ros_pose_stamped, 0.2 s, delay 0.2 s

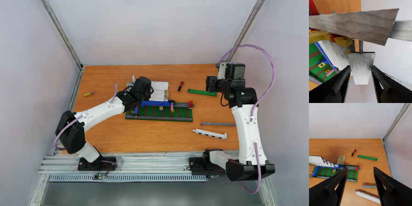R 315 -293 348, 78 3 -63, 4 -100 -1, 57. L 372 26 233, 81 -26 -52, 53 -6 85, 45. Camera -173 -9 944, 52 0 -85, 0 -100 0
right_pose: {position: {x: 0.3152, y: -0.2934, z: 0.3475}, orientation: {x: -0.901, y: -0.015, z: -0.433, w: 0.011}}
right_gripper: {position: 0.0572}
left_pose: {position: {x: 0.3720, y: 0.0260, z: 0.2330}, orientation: {x: 0.676, y: 0.552, z: 0.267, w: 0.408}}
left_gripper: {position: 0.0453}

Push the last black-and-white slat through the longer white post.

right_gripper: {position: 0.0571}
left_pose: {position: {x: 0.3710, y: 0.0320, z: 0.2326}, orientation: {x: 0.679, y: 0.552, z: 0.265, w: 0.405}}
left_gripper: {position: 0.0341}
